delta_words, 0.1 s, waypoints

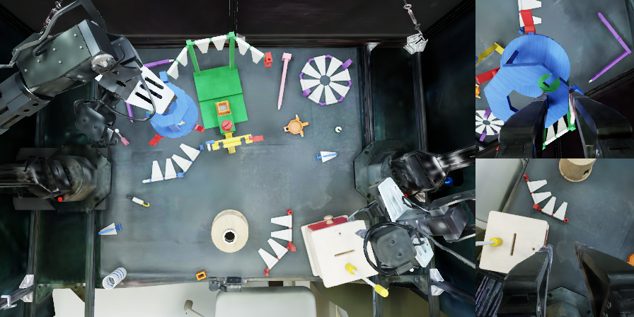R 252 558 -85, -47 85 -24, -45 0 89, 24. L -163 548 177, -1 100 1, -86 -1 51, 21. Camera 857, 2 100 9, 100 -2 0

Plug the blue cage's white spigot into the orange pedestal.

R left 1 down 1 tipaway 0 close 1 L right 30 down 27 away 25 cw 2 close 21
